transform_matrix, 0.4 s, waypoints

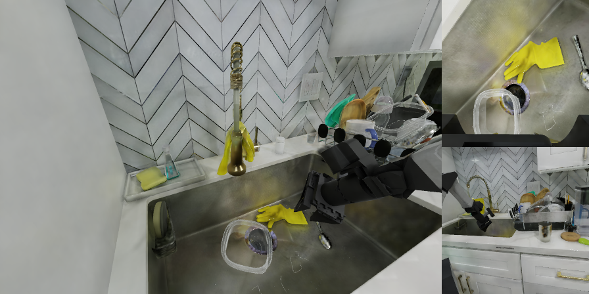R 345 354 217, 51 36 -78, -3 -90 -44, 47. Camera -33 471 600, 86 27 -44, 28 -96 -5
matrix: 0.857 -0.034 0.514 0.345 -0.253 -0.897 0.363 0.354 0.449 -0.442 -0.777 0.217; gripper: 0.047

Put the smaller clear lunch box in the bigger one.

matrix: 0.677 -0.255 0.691 0.374 -0.468 -0.873 0.137 0.275 0.568 -0.416 -0.710 0.341; gripper: 0.046
